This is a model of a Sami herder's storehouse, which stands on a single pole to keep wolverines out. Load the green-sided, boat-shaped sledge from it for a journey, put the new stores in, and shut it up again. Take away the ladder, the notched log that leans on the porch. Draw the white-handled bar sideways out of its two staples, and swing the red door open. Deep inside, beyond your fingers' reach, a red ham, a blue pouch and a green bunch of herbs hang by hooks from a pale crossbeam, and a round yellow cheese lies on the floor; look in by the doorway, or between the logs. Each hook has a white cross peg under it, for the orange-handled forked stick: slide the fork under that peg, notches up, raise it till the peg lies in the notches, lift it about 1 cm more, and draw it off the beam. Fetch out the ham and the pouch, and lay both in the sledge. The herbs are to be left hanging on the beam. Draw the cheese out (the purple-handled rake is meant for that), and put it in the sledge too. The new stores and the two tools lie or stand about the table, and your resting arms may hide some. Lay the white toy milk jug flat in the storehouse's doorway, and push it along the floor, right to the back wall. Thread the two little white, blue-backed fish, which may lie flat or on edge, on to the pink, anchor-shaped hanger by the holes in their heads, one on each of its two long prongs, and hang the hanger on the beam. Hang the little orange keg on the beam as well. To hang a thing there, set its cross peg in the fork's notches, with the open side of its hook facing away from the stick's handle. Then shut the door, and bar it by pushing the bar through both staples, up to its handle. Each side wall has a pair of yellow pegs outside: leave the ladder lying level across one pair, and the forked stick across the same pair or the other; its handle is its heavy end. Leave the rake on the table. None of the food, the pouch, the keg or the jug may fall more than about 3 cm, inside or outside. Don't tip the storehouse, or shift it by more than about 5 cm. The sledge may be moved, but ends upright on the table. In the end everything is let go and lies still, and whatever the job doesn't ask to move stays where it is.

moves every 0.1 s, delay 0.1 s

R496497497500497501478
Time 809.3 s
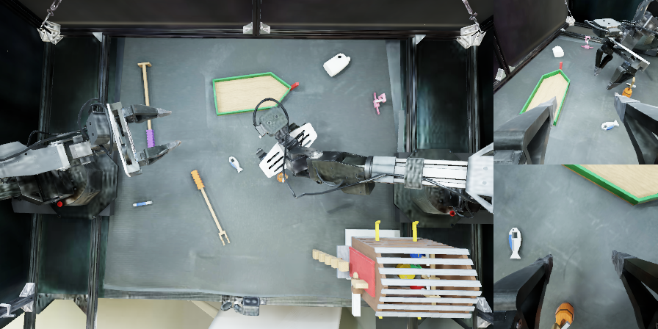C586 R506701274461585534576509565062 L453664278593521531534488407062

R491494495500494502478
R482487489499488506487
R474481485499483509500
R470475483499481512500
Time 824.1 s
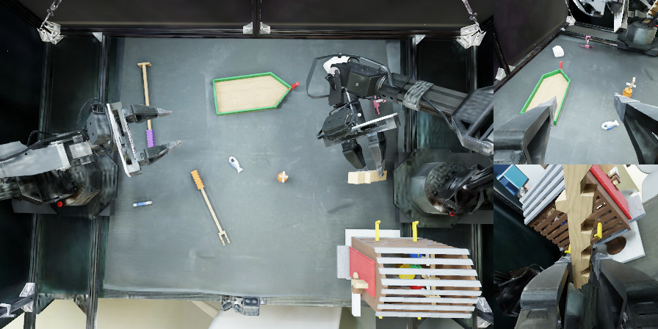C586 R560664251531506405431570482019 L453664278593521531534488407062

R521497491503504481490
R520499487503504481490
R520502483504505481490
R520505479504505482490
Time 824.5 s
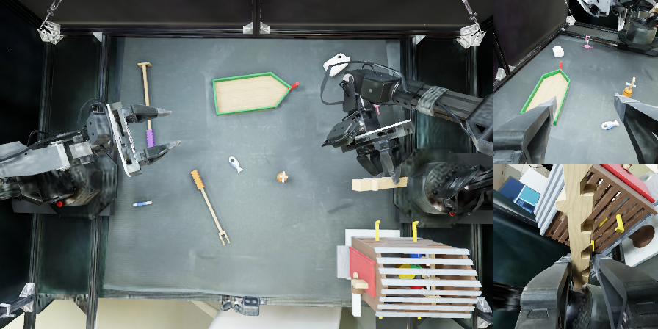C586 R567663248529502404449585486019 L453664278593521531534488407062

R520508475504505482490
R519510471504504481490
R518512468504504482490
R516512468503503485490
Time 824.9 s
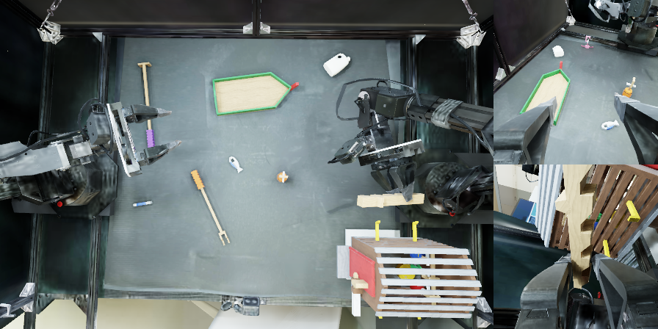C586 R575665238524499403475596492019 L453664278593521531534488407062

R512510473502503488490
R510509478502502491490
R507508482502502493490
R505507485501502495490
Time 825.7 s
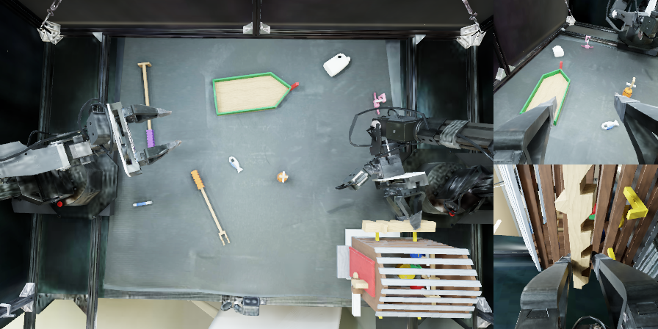C586 R582670224520497402497600496019 L453664278593521531534488407062

R502504492501501498490
R503504492500501498490
R502503494500500498490
R501502497
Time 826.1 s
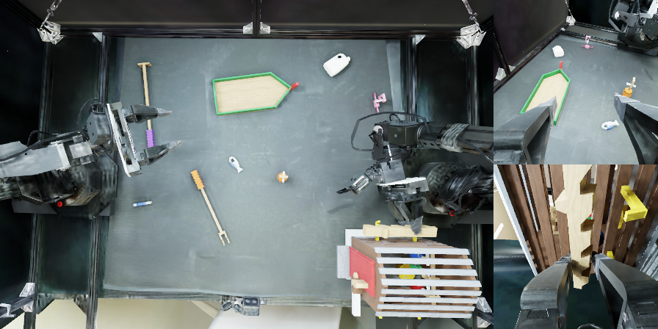C586 R583671222519497402500600497019 L453664278593521531534488407062

R500502499
R500501500
hold
R500504499
R501507498500501499490
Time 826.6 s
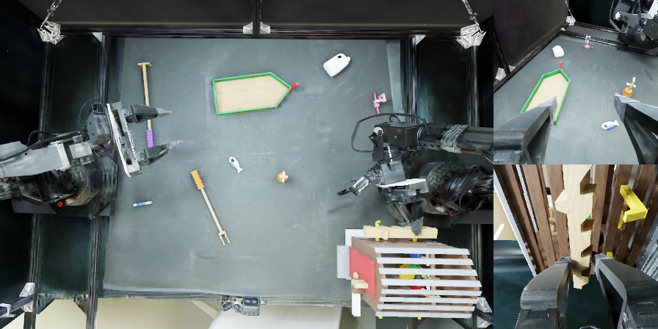C586 R583671221519497402501600497019 L453664278593521531534488407062

R501510498
R501511497
R500510498
R501509498500500500490
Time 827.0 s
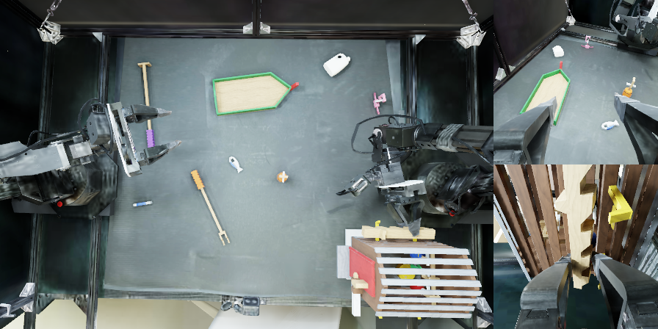C586 R583674221518498402502600498019 L453664278593521531534488407062

R501509498
R501509497
R501509497
R501506498
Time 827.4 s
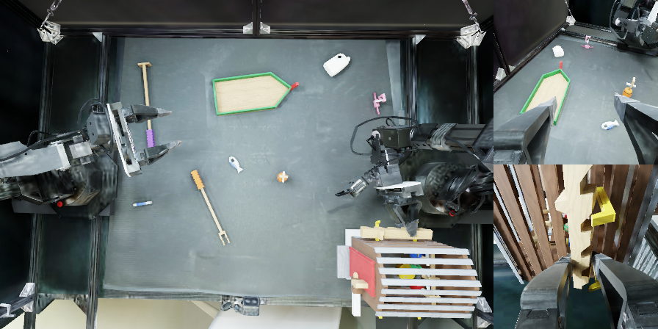C586 R583676220518498402503600498019 L453664278593521531534488407062

R501503499
R500503499
R501503499
R501502499
R501503500
R501503500
R501502499
R500503499
R501503499
R500503500
R501502499
R501503500
R501503500
R501503500
R501503500501500500520
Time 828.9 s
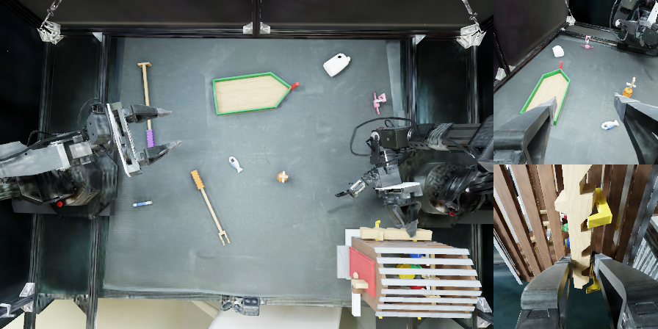C586 R583677220518497402503600497018 L453664278593521531534488407062

R500503500500500500520
R500502499500500501517
hold
hold
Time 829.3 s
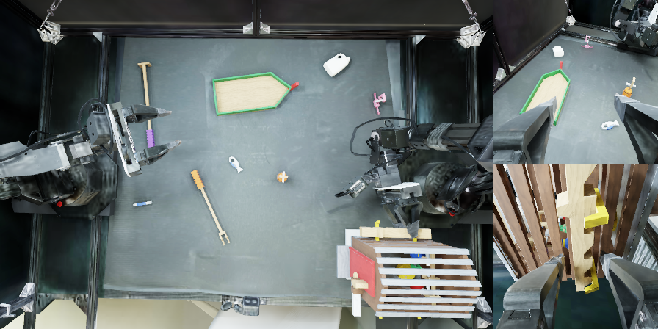C586 R583677220517498402503600498037 L453664278593521531534488407062

hold
hold
hold
hold
R500501505
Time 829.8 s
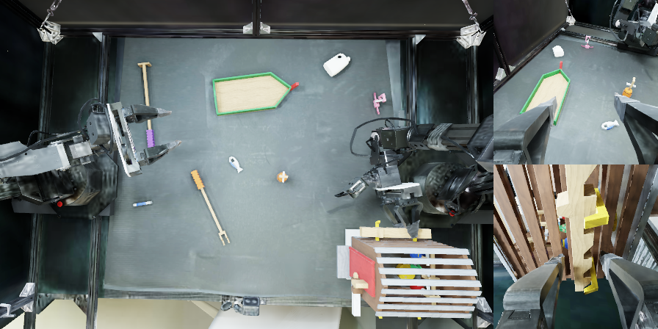C586 R583678219518498402502600498037 L453664278593521531534488407062

R499500509
R496500520
R493500529
R486501535503502498500
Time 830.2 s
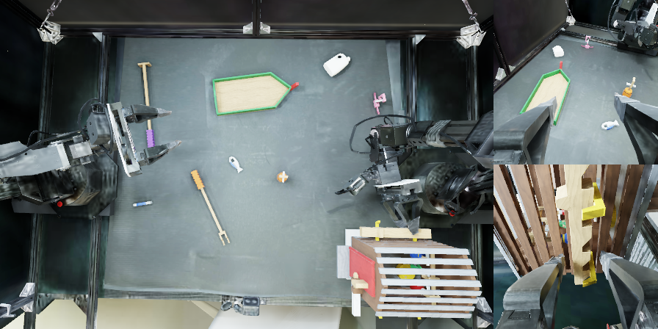C586 R583678223518497402502600497037 L453664278593521531534488407062

R481501536506503495500
R473501535509505492500
R469500534510506489500
R473500527509506491500
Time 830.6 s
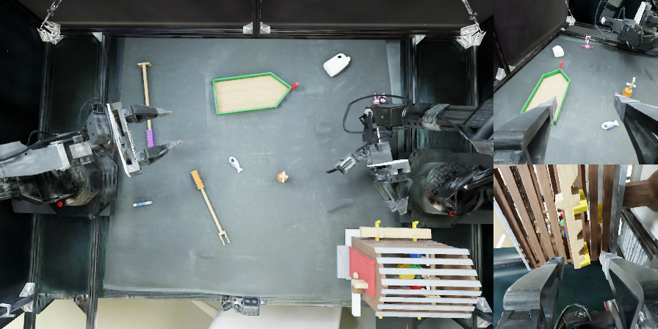C586 R577678234515503401510599504037 L453664278593521531534488407062

R472499527509506490500
R469498528510506487500
R474497523508505490500
R473496523508506489500
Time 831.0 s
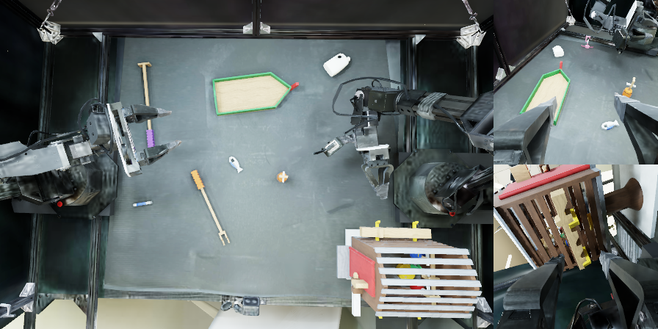C586 R568678242511511401526596514037 L453664278593521531534488407062

R469495525508507486500
R466493526508507483500
R467492523508507482500
R468492519507506481500
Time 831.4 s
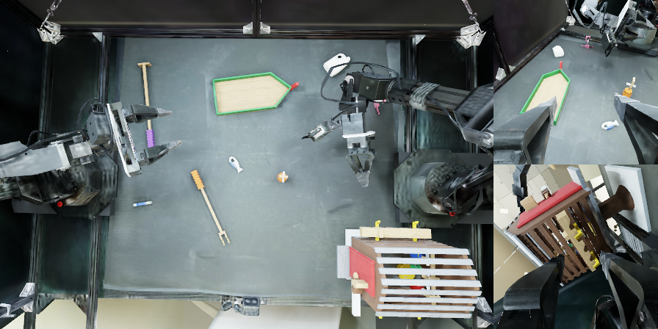C586 R560677248508517402543588519037 L453664278593521531534488407062

R469492516507505481500
R471491511506505481500
R473490508505504481500
R475490504505504481500
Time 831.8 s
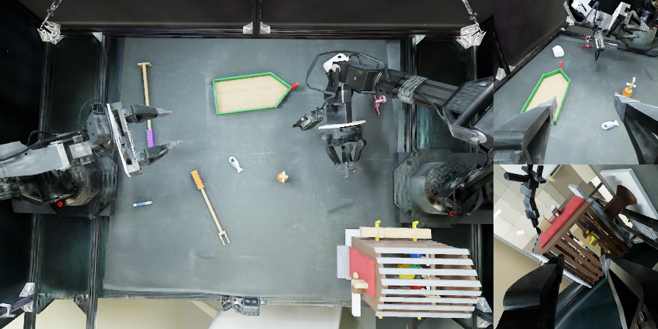C586 R549674253507522403569569521037 L453664278593521531534488407062

R476490502505503481500
R478490499504503481500
R479490496504503481500
R481490493504502481500
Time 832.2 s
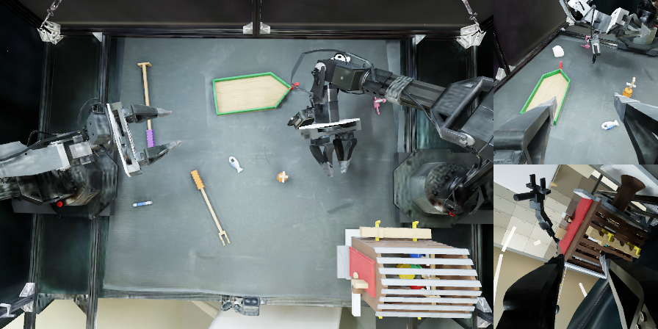C586 R542672253510524403586547521037 L453664278593521531534488407062

R482490491504501480500
R485490489504501480500
R486491487503501481500
R488491486504500481500
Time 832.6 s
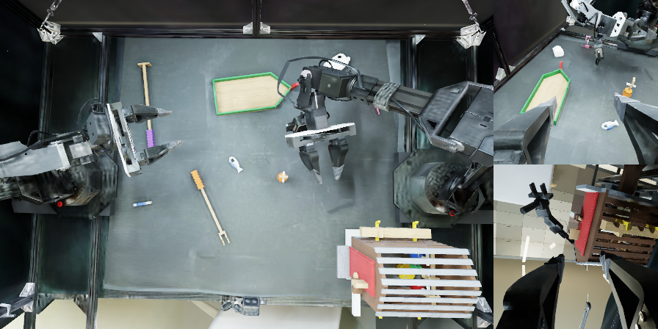C586 R537670248516524404595521521037 L453664278593521531534488407062

R489491484504499480500
R491491482504499480500
R492491481504499480500
R493492479504498481500
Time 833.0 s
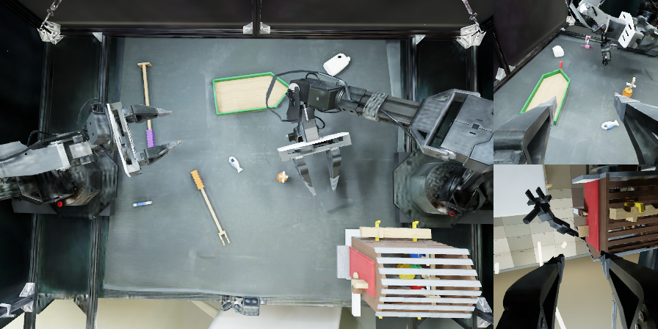C586 R534669242524521405597494523037 L453664278593521531534488407062

R494492478505497481500
R495493477505496481500
R496493476506496481500
R498494476506496480500
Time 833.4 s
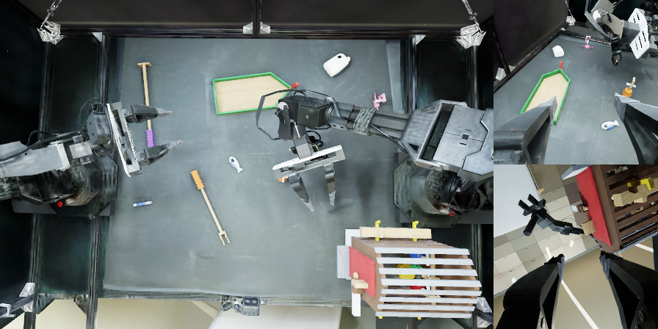C586 R533668233533518407591468526037 L453664278593521531534488407062

R499494476507496481500
R500495475507495481500
R501495474507494481500
R502496473508494481500
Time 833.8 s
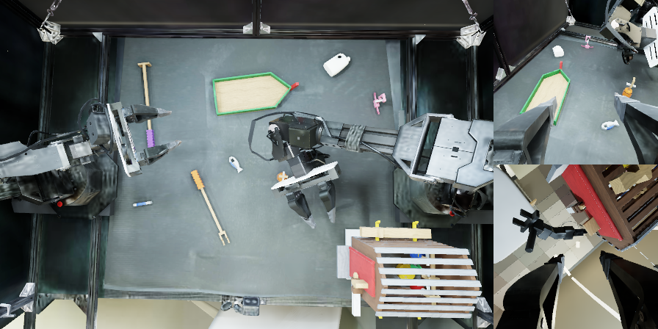C586 R533668224543515411577443528037 L453664278593521531534488407062

R503496473508493482500
R503496475508494483500
R502497478508494486500
R501497483507495489500
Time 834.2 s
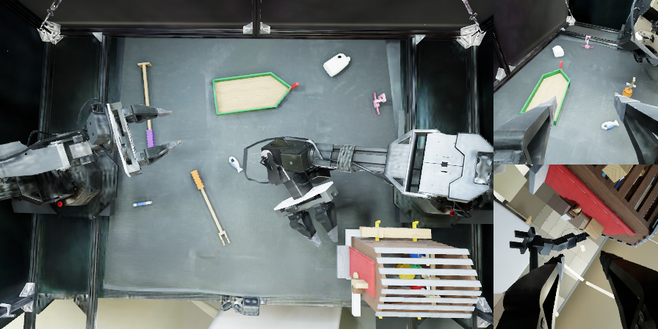C586 R535669214554511416559425528037 L453664278593521531534488407062

R499496490505497494500
R499496492504498496500
R499496493504498496500
R499496492504498495500
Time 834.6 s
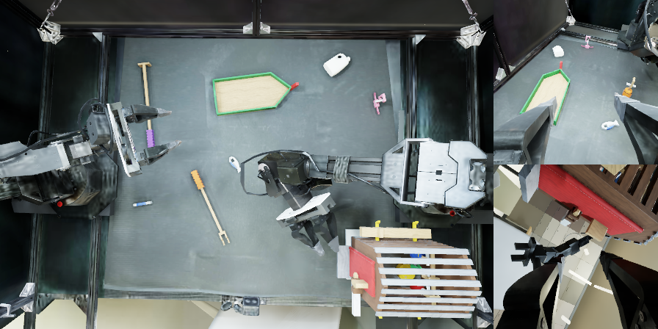C586 R536669210558509419550418527037 L453664278593521531534488407062

R499496492504498495500
R499496493504498496500
R499496493504497496500
R499496493504498496500
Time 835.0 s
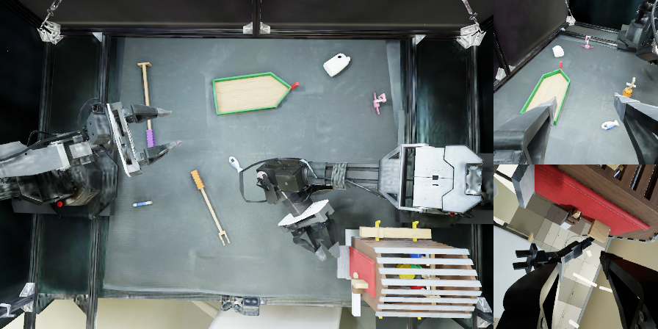C586 R537670207561508421544414526037 L453664278593521531534488407062

R498495496503499498500
R497495498
R496496501
R496495501
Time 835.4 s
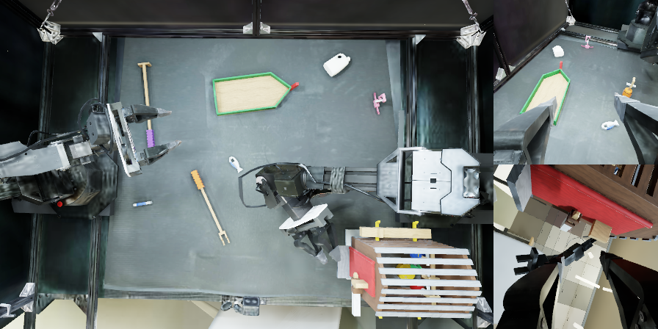C586 R537670206563507423541412525037 L453664278593521531534488407062

R497495501
R497495501
R497495500
R497495500
R497495500
R497495501
R497495501
R497495500
R497495500
R498495501
R498496501
R498496501
R498496501
R498496501
R498496501
R498496500
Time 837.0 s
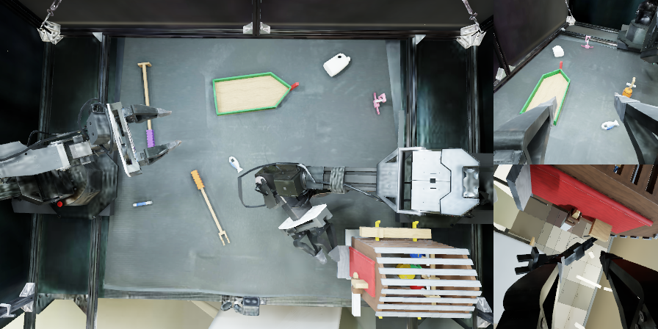C586 R537670206563507423540412524037 L453664278593521531534488407062

R499497500
R499497500
R499497500
R499497500
R500497500
R503499490504497495500
R506501479508493489500
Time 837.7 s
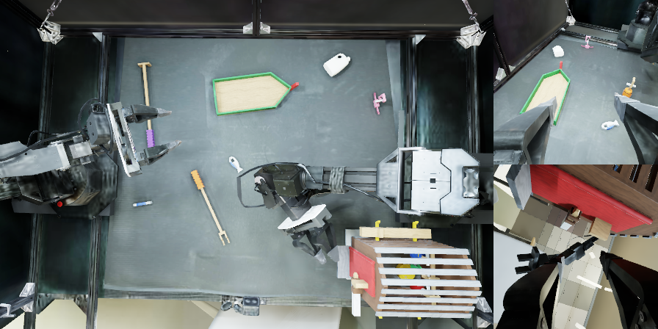C586 R536670205563508423539411523037 L453664278593521531534488407062

R509504471510490486500
R511507468511489484500
R510508470511490485500
R508508474510491488500
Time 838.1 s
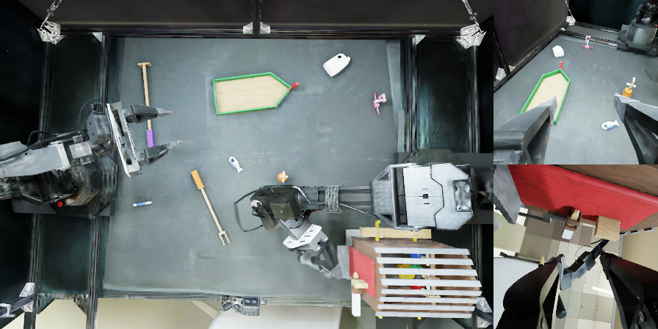C586 R539671196572506431522403515037 L453664278593521531534488407062

R506508479508493490500
R505507483507494492500
R504506486505495494500
R503505489504496496500
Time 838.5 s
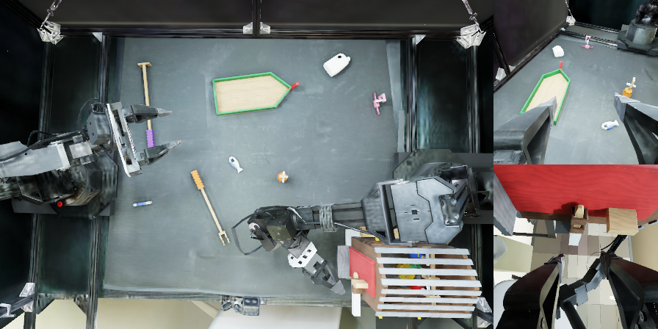C586 R542673189579504438509401506037 L453664278593521531534488407062

R503505490504497496500
R502505491504497496500
R502504491504497496500
R503504491504497497500
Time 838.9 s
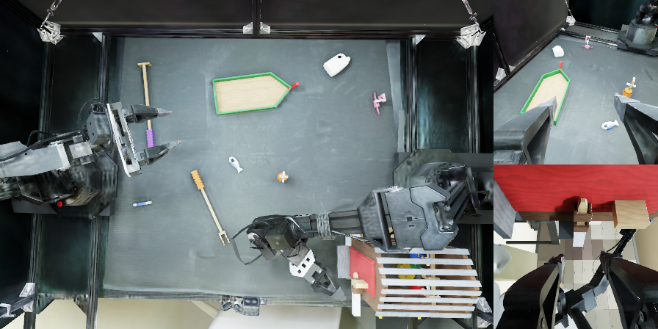C586 R542675185581503442505400502037 L453664278593521531534488407062

R502503493503498497500
R501503496
R500502498
hold
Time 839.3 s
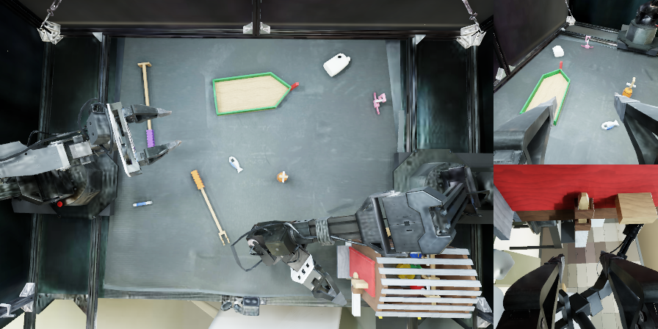C586 R543675183583502444502400499037 L453664278593521531534488407062

hold
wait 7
R504499497500500500495
R509499494500500500495
R512499492
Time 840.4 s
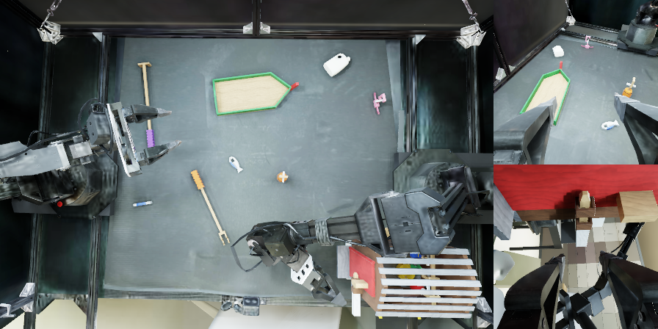C586 R543676183583502444501400499035 L453664278593521531534488407062

R513497492
R511495494
R510495495
R509496496
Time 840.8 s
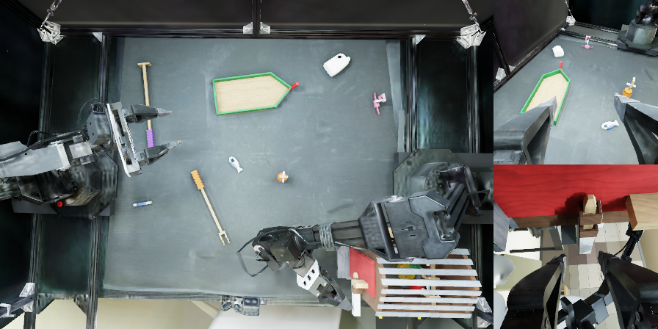C586 R547676180583501444500400498033 L453664278593521531534488407062

R509495496
R509495495
R507495496
R505496498
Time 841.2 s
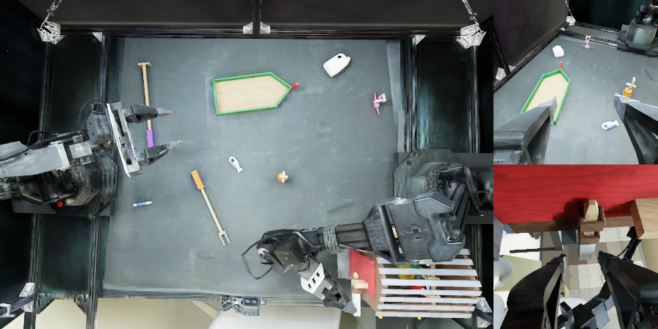C586 R549676179583501444500400498033 L453664278593521531534488407062

R503496500
R502496500
R502496500
R502496500
R502496501
R502496501
R502496500
R502496500
R502496501
R502496501
R502496501
R502496501
R502496501
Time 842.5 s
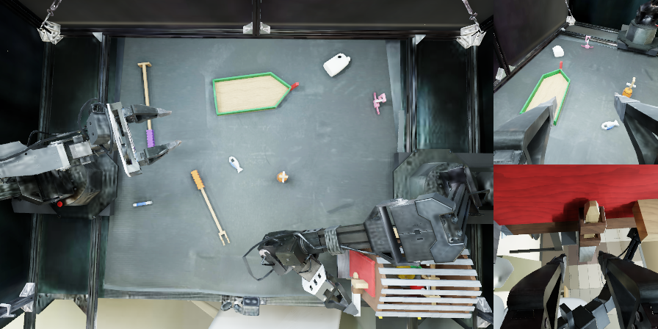C586 R550676178583501444500400498033 L453664278593521531534488407062

R501497500
hold
hold
hold
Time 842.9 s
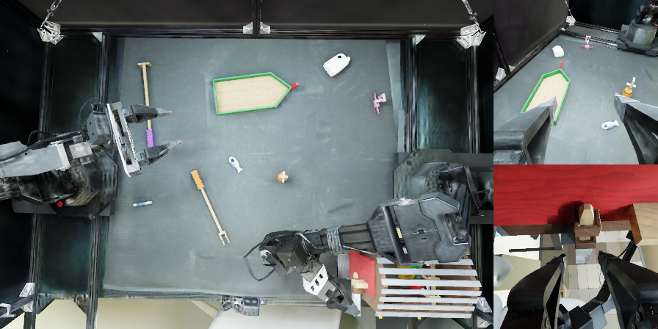C586 R550675178583502444502400499033 L453664278593521531534488407062

hold
R500500500499500500467
R500500500499500500467
R500500500500500500481
R500500501500500500487
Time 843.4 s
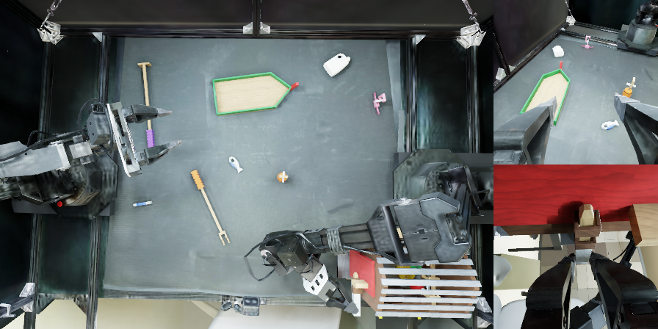C586 R550675178583502444502400499013 L453664278593521531534488407062

R500500500500500500487
R500501501500500500487
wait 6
R500502498
R500503496500500499490
R500502491
R500502486
R500502482
R500503481
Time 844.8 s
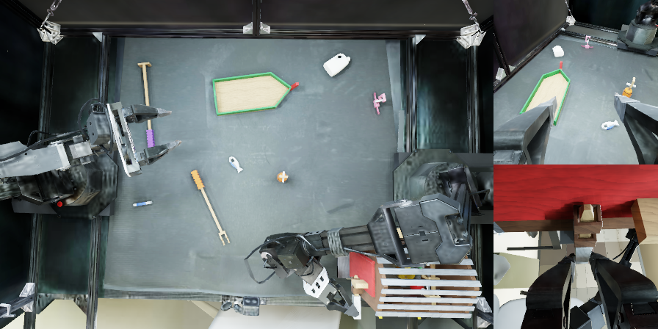C586 R550675176582502443503400500013 L453664278593521531534488407062

R499503480
R499503480
R500503481
R499503484
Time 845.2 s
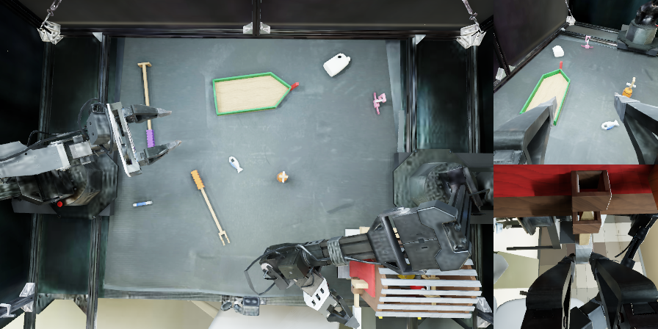C586 R550675170583502444503400500013 L453664278593521531534488407062

R499503486
R499503488
R499503488
R498503489
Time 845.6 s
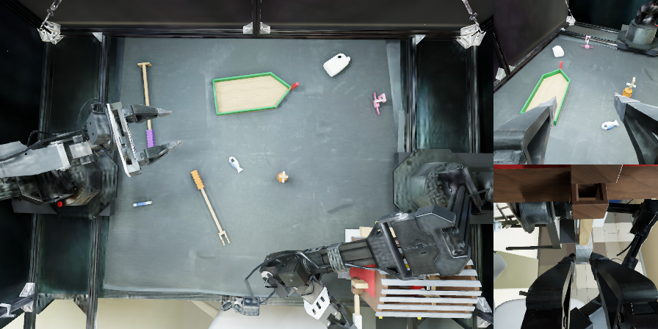C586 R551674166583502444503400500013 L453664278593521531534488407062

R499503489
R499502492
R499501495
R498502497
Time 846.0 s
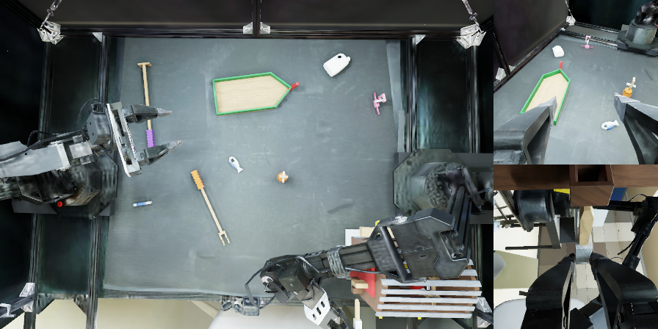C586 R551674164583502444503400500013 L453664278593521531534488407062

R498502497
R498502497
R498502497
R498503498
R500502498
R500502499
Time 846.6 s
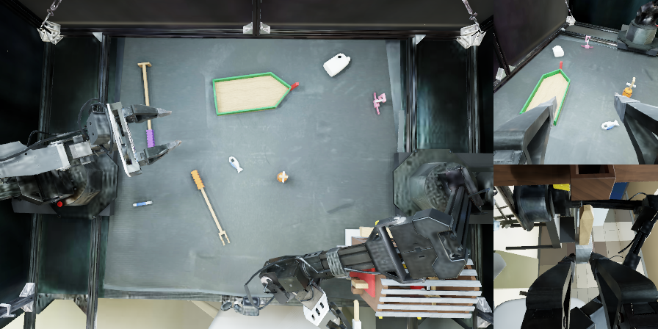C586 R550675164583502444502400499013 L453664278593521531534488407062

hold
hold
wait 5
R494500497
R487499494
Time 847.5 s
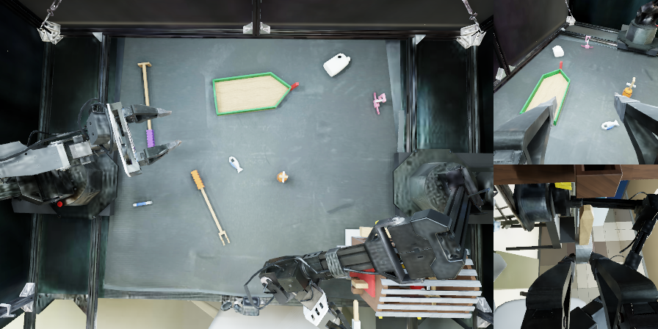C586 R550675163583502444501400499013 L453664278593521531534488407062

R481497496500500504490
R478495499500500509490
R480493507500500515490
R482492514500500520490
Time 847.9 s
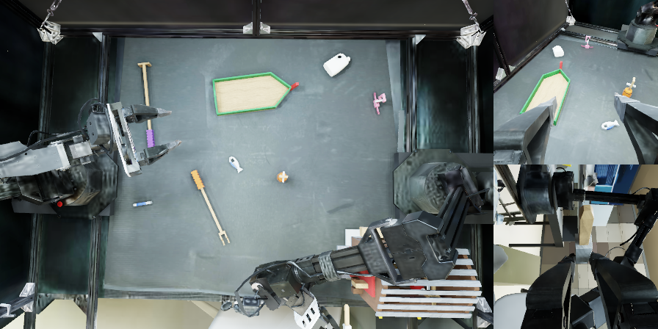C586 R545674161583507445508400499013 L453664278593521531534488407062

R483493518499501523490
R482489519499502526490
R482491519499502526490
R483494519499501526490
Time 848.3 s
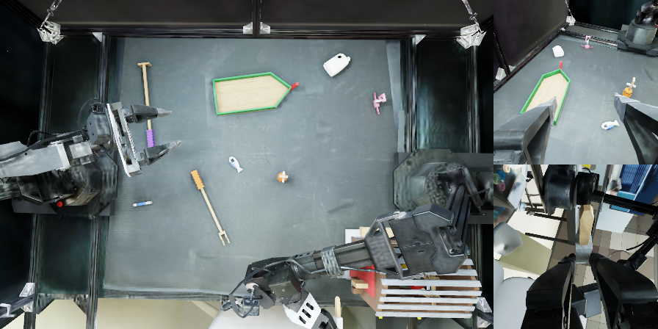C586 R540674166579527445531405498013 L453664278593521531534488407062

R483498519499501526490
R484500519500501526490
R484504519500501525490
R484507520500502525490
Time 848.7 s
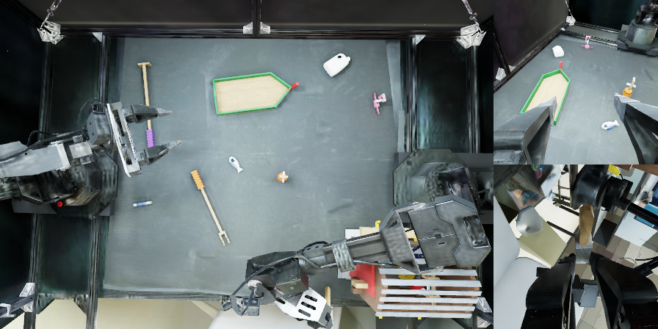C586 R535675171568548444557418499013 L453664278593521531534488407062

R484511520500502525490
R484513520500501525490
R485516520500501524490
R484518520500501524490
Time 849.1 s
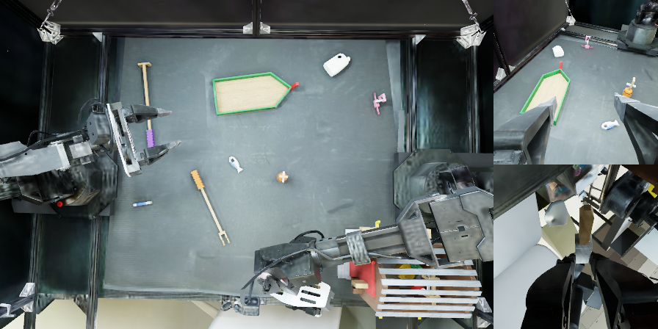C586 R530680176551565444578437498013 L453664278593521531534488407062

R484522521500501524490
R484524521501501525490
R484528521501501525490
R484529520501501525490
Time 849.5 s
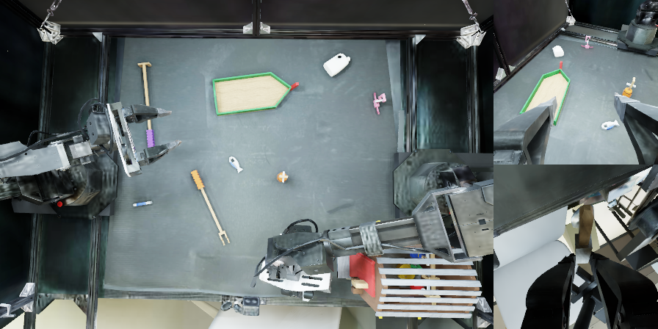C586 R526689182532576444592461498013 L453664278593521531534488407062

R483532520500501524490
R484532520500501523490
R488522516500502517490
R491520513501502513490
